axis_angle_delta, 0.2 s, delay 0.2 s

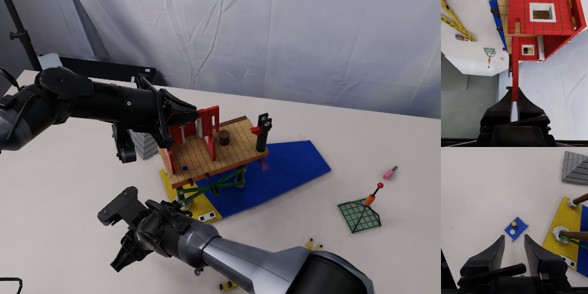R 237 151 67, 25 40 -88, 86 -51 2, 37. L 389 69 287, 45 -74 -50, 86 52 0, 5. Camera -16 -55 734, 60 10 -79, 16 -99 0

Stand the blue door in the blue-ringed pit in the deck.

right position: 0.8 1.5 -1.0; rotation: 0.94 -0.33 -0.12 1.3; gripper: 3.6
left position: 0.0 0.0 0.0; gripper: 0.0
